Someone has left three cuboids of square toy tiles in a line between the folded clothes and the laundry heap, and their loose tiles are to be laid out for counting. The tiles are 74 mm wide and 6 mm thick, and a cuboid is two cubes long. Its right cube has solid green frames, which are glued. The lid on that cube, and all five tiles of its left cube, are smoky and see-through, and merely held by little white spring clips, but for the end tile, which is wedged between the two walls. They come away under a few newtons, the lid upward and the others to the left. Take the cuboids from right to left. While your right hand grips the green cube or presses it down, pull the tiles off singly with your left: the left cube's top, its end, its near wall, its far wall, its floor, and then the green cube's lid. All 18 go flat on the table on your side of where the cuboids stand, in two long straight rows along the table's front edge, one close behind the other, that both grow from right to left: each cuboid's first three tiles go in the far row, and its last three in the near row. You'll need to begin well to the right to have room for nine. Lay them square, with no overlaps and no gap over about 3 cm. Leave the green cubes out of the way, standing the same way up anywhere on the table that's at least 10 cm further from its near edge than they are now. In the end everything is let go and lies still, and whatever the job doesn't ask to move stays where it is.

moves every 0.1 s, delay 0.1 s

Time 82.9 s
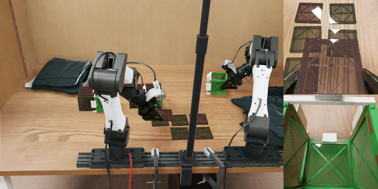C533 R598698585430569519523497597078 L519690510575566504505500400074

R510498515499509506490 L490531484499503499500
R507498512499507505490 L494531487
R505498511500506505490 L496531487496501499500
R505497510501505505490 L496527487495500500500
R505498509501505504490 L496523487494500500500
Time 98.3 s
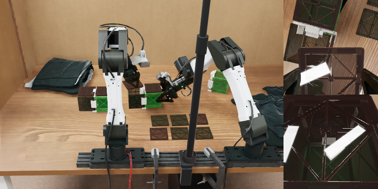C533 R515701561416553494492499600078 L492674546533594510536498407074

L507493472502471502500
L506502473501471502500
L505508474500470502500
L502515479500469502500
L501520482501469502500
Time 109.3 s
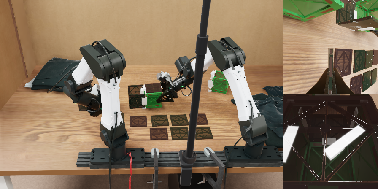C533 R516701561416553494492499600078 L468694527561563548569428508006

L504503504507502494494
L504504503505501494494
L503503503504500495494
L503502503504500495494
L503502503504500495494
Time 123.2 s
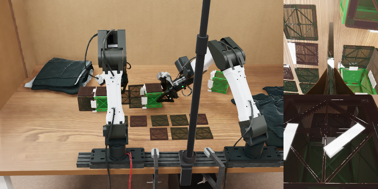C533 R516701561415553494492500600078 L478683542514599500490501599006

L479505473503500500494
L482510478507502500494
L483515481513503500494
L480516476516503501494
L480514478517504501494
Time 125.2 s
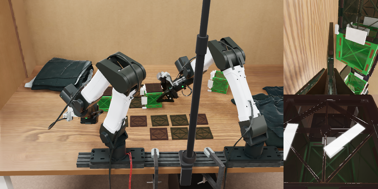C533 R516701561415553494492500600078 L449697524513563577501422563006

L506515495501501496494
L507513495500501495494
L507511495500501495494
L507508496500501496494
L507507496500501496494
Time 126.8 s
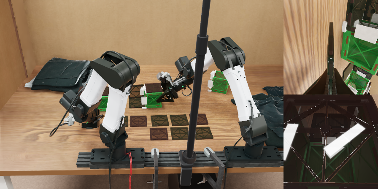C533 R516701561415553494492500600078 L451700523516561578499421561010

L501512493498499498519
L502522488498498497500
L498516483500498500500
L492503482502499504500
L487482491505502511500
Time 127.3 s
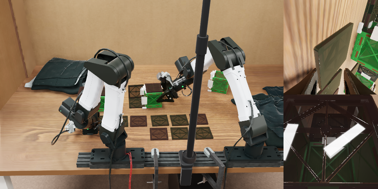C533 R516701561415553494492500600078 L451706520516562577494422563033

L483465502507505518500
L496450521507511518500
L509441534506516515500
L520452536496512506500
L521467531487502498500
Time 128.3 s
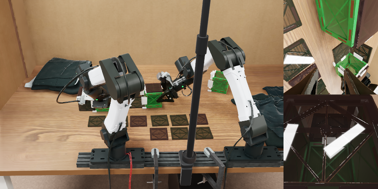C533 R516701561415553494492500600078 L466686532528574561508435575033

L514481537484490498500
L514481539485490499500
L515482540486490499500
L517482541487491499500
L512484533491492500500
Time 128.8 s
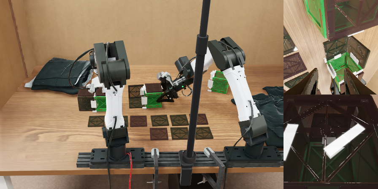C533 R516701561415553494492500600078 L475683544530586542502456590033

L514486533491492500500
L518488534489493500500
L523488541487494499500
L516489531492495500500
L517495531491495500500
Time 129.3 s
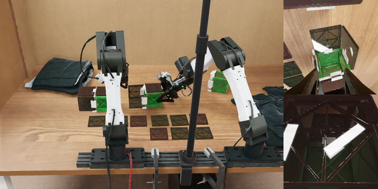C533 R516701561415553494492500600078 L483681556531592525497474597033

L521501530487495499500
L522504531488496499500
L518510525491496499500
L514510519494496499500
L513510516495497499500
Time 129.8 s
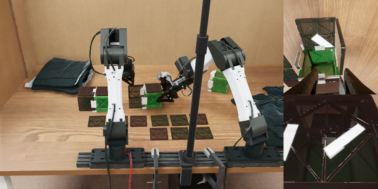C533 R516701561415553494492500600078 L489684565532594510495491599033

L513509513495497499500
L513506512497498499500
L512503511498498499500
L510500509
L509500508
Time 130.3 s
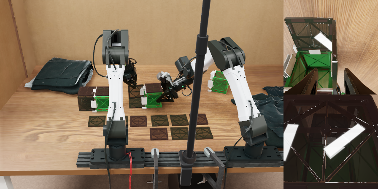C533 R516701561415553494492500600078 L491691568534594504492499600033

L507501507
L507503507
L507505506
L507504504
L507503502
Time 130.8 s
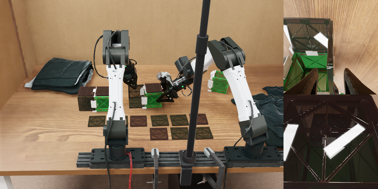C533 R516701561415553494492500600078 L492692569534594504491499600033

L507503500
L507503500
L507503500
L507503500
L505502500
L502501501
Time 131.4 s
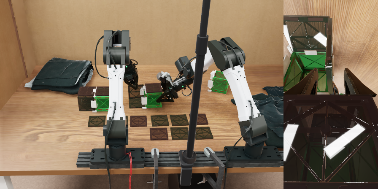C533 R516701561415553494492500600078 L493693569534594504492499600033

L500500501
hold
hold
hold
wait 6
L500499501500501501466
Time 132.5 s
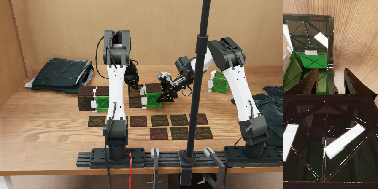C533 R516701561415553494492500600078 L494693569534594503491500600033

L500499502500502501466
L500499502501502501488
L499500501501502500495
L499500500500501500494
L499500499500501500494
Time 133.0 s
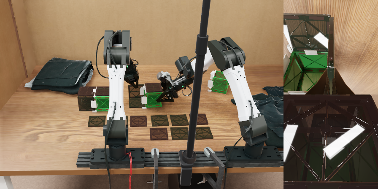C533 R516701562415553494493500600078 L494693570534594503491500600006

L494497501
L488495502
L484492501
L481491501
R501502500 L477490501
R502503501 L475491502
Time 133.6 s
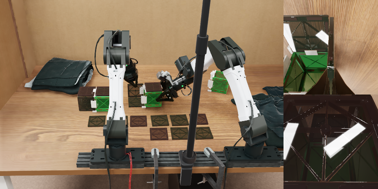C533 R515700561414551493492500600078 L493692570534594502494500600006

R503505501500502497490 L477492503
R505506501500502497490 L476487503502497501494
R506507501500502497490 L474481502502497502494
R506507501500502497490 L475483503502497502494
R506507501499503497490 L480487503502497502494
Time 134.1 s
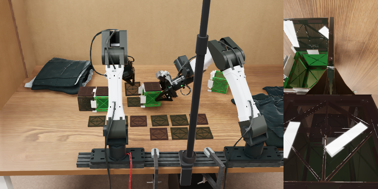C533 R514699561414550492490499599078 L489689569536593500496501600006

R505506500499502497490 L483491503502497502494
R505506500499502497490 L485492503502496502494
R505505500499502498490 L485493503502496502494
R504505500 L485493503502496502494
R502501501 L489493503502496501494
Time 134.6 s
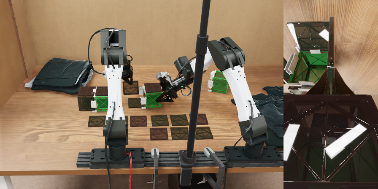C533 R515701561415553494492499600078 L486688570535594501495500600006

R498498498 L498495500
R498498498 L505495499
R498498498 L505495499
R498498498 L505495499
R498499499 L504496499
R498499499 L503496499
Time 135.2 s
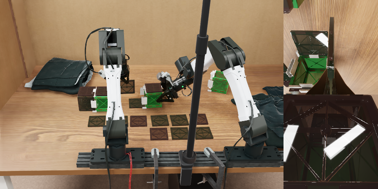C533 R516701561415553494492499600078 L483687570533594503492499600006

R499499499 L503499499
R499499499 L503501498
R499499499 L502502498
R499499499 L502502498
L501502498
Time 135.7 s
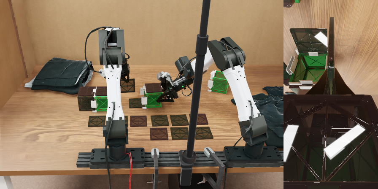C533 R516701561415553494492499600078 L483686570533594504492499600006

L501502498
L501502499
hold
R499499499
hold
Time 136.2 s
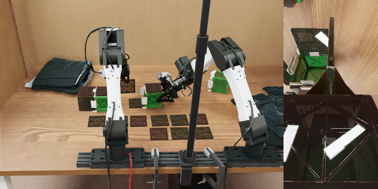C533 R516701561415553494492499600078 L483686570534594503492499600006

L502486499498501500494
L502472498
L504472490495501500494
L505482480491501500494
L507490469487501500494
L507494468488501500494
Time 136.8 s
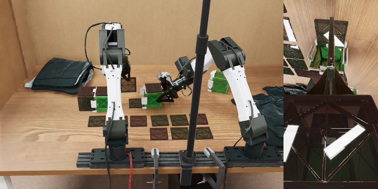C533 R516701561415553494492499600078 L485679561535593490493513599006

L506498464487501500494
L506502461485501500494
L506511462484501500494
L506517463485501500494
L505521462484501500494
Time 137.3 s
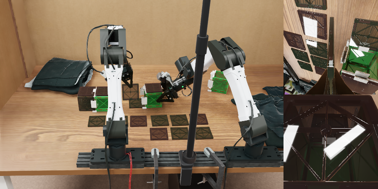C533 R516701561415553494492499600078 L488679548535590473495530595006

L504515472488500500494
R504499500 L504512473489500500494
R508499501 L506511468487500500494
R511499501 L507512467487500500494
R514499502 L507512465485500500494
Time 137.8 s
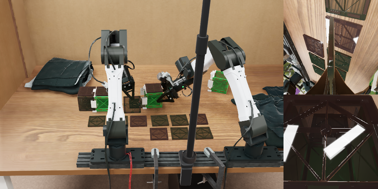C533 R517701561415553494492500600078 L490686531535581453497551586006

R517499502 L507512463484500500494
R516499502 L507511465485500500494
R517499502 L508507463484500499494
R517499502 L508503464484500499494
R516499502 L507501468485500499494
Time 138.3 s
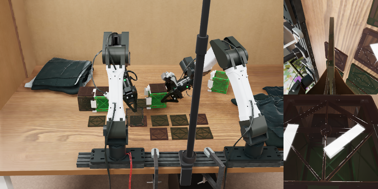C533 R522701561415553493492500600078 L493690515535569436498568573006

R513499503 L505508479490500500494
R511499503 L503514489493500500494
R510499502 L501518494495499500494
R509499502 L501518495494499500494
R508499502 L500518494493499501494
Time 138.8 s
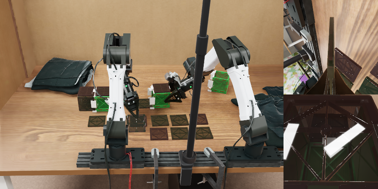C533 R525701561415552493492500600078 L495693509535563431499574567006

R507499503 L500516494493500501494
R507499503 L500515494494500501494
R507499503 L500515494494500501494
R508499503 L500515494494500501494
R507499503 L500513495494500501494
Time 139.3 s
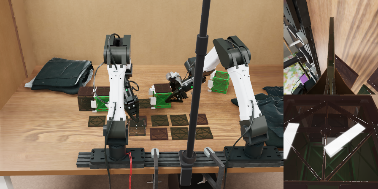C533 R526701561415552493491500600078 L495697508535562430499575566006

R506499503 L500511495494500500494
R505499503 L500508495494500500494
R505499503 L500507496495500500494
R504499503 L500507496495500500494
R502499503 L500507496495500500494
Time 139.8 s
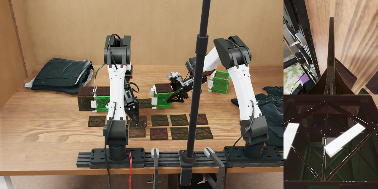C533 R527701561415552493492500600078 L495699508535561429499576565006

R501499502 L500505497496500500494
L500503498
hold
hold
hold
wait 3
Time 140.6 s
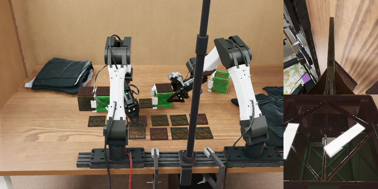C533 R528701561415552493492500600078 L495700506535558427499579562006

hold
hold
L500500501500500500529
L500500501500500500529
L500505504500500500519
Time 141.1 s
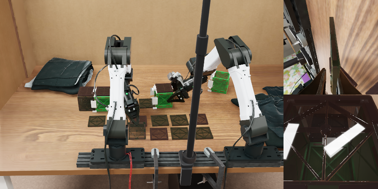C533 R528701561415552493492500600078 L495700506535558426499579561024

L499509508
L499507518502500500500
L499503529504500500500
L499489528506500500500
L499478519506500500500
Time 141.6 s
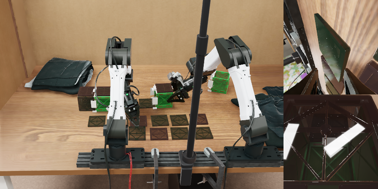C533 R528701561415552493492500600078 L495703511535558427499579562033

L502471519510500500500
L504466526516501500500
L508470539523499501500
L511479546527498502500
L509487535520497502500
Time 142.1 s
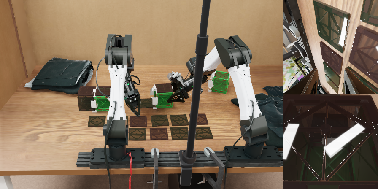C533 R528701561415552493492500600078 L497696520535568435500569572033

L509488535519497502540
L510489540522496502540
L512488549527496501537
L512486549528496501519
L512487549527496501509
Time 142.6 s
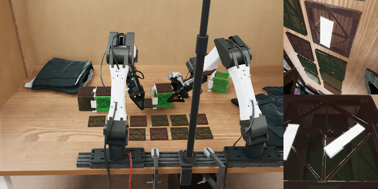C533 R528701561415553494492499600078 L501698535535584458497546589086

L511488548527496502500
L508486536520497502500
L506488534519496503500
L505493537521496503500
L503493531519497503500
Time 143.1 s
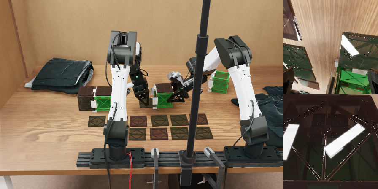C533 R528701561415553494492499600078 L506700551536592485494518598091

L500499515512497503500
L498504510509497503500
L497505509508498502500
L497502508506498502500
L497502505504499502500
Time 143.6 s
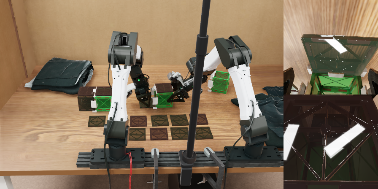C533 R528701561415553494492499600078 L507705558535594500492503600091

L497503503503499502500
L497504502502499502500
L497505501501499502500
L497506502
L497509501
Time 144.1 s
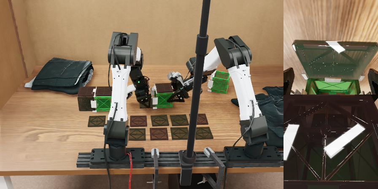C533 R528701561415553494492499600078 L507707559536593502492500600091

L497509500
L497505499
L497502500
L497502500
L497502500
L497502500
L497501500
L498501500
L498501500
L498501500
L498501500
L498501500
L498501500
L498501500
L498501500
L498501500
L498501500500499502477
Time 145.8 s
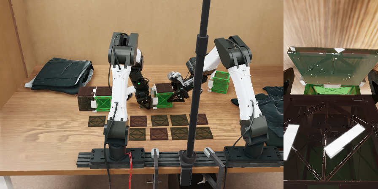C533 R528701561415553494492499600078 L507709559536593503492500600091

L498501500500499502477
L499501498500499501489
L499501498500500501494
L499501498499500501494
L499501498499500501494
L499501499500500501504
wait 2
L499501498
L499501498
hold
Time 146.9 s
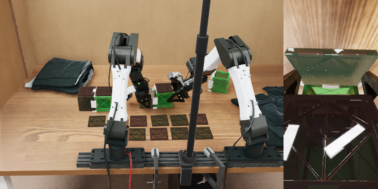C533 R528701561415553494492499600078 L507709560535594504491499600074

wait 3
L494500499
L489500499
L485499499
L482499498
L481491500
L480482502502501501500
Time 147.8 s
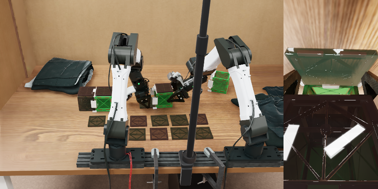C533 R528701561415553494492499600078 L507709560535594504491499600074

L482466503503500501500
R503501504 L484450506506500501500
R505503506501503497490 L480434497507501500500
R507508509502504494490 L479422490509501499500
R508509509502504493490 L480419478510503496500
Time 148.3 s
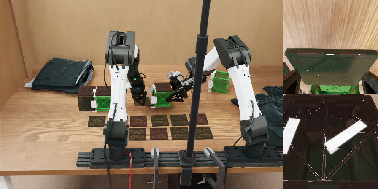C533 R527700560414549491490500600078 L500700553529596498490506599074

R500503499 L479427475512503496500
R494501493 L478445471509503496500
R495501492 L481460472507502496500
R495501493 L483468474506503496500
R495501493 L488474482506503496500
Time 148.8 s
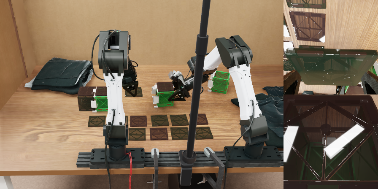C533 R530701563416554496494498600078 L491679538528596499490504599074

R496500494 L487477482508503496500
R498500497 L485480477507502495500
L482480470506502495500
L488481481507502496500
L489488481508503496500
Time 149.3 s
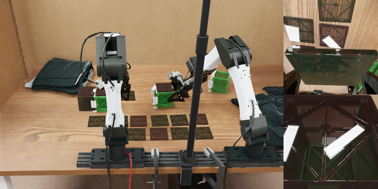C533 R529701562416554494493499600078 L483676524528596498490505599074

L488495477507504496500
L485499471506504495500
L489496480507504496500
L491504485507505496500
L492513486507505496500
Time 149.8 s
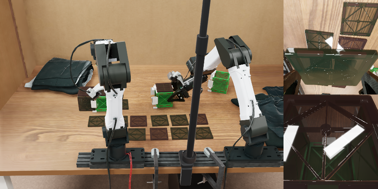C533 R529701562416554494493500600078 L477678512529596496491507599074

L491521485507505496500
L493514491508504496500
L495517498509504497500
L495523504510504498500
L495528503509504497500
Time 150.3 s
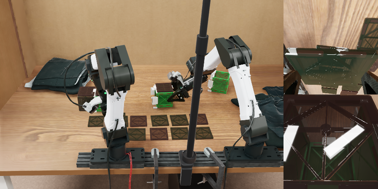C533 R529701562416554494493500600078 L475689504531595494494508599074

L496521503507503497500
L497518505506503496500
L498515508506502497500
L499514509506502497500
L499510509506501497500
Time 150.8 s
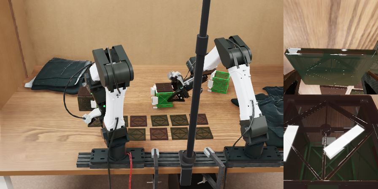C533 R529701562416554494493500600078 L473702501531595496497505600074

L499507510506500497500
L498504510506500497500
L498503511506500497500
L498502511506500497500
L498502511506500497500
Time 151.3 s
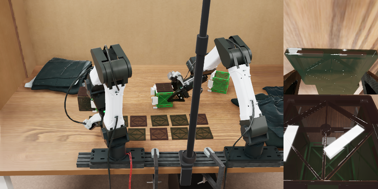C533 R529701562416554494493500600078 L473708501531595495498505600074

L498502511506500497500
L498500512506500497500
L499500511506500497500
L498500510505499498500
L498500509505499498500
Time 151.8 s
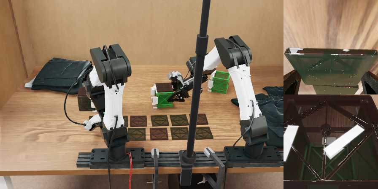C533 R529701562416554494493500600078 L473709501532595497499504600074

L498500508504499498500
L498499508504499498500
L498499508504499498500
L498500508504499498500
L498499508504499498500
L498499508504499498500
L498500508504499498500
L498500508504499498500
L498499508504499498500
L498499507504499498500
L498500507504499498514
L498499508504499498513
L498499507503500499508
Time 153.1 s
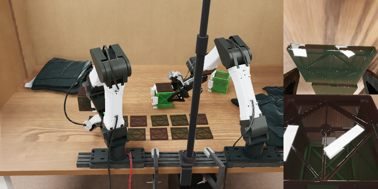C533 R529701562416553494493500600078 L474709502533594498498503600078

L497499507503500499500
L497499507503500499500
L497499507503499499500
L499492508506499499500
L501484509509499499500
L502469523513502500500
L503456539517504501500
L517450549514506498500
